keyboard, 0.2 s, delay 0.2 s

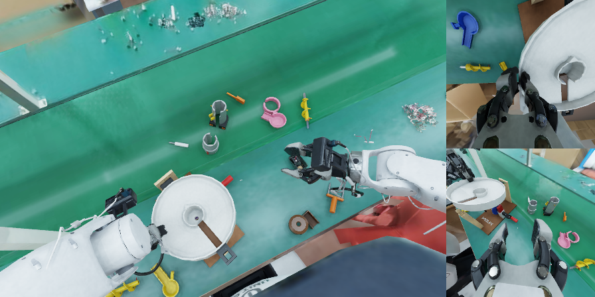R 163 665 197, -92 34 20, 22 0 98, 51. L -176 726 12, 3 100 9, 88 -7 47, 4. Camera 910, 0 95 33, 100 0 0

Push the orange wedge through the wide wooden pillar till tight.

L> f1 s1 x4
